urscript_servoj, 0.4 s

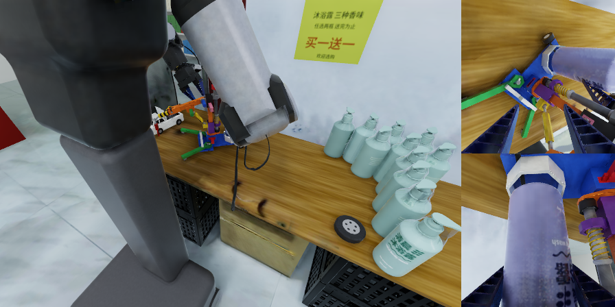R joints -16 -30 26 -94 -38 38 78, 448 -104 156, 56 42 -72, -60 80 0, 75. L joints -43 22 -14 -69 59 82 73, 432 60 190, 7 -55 -83, -3 -84 55, 59. Camera -279 -440 585, 69 33 -64, 44 -90 1
servoj([-0.2710, -0.5197, 0.4518, -1.6458, -0.6666, 0.6657, 1.3559]) # right
rq_move(71) # right
servoj([-0.7419, 0.3834, -0.2508, -1.1958, 1.0318, 1.4253, 1.2704]) # left
rq_move(110) # left

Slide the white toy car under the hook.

servoj([-0.2568, -0.5085, 0.4466, -1.6486, -0.6458, 0.6596, 1.3643]) # right
rq_move(171) # right
rq_move(108) # left
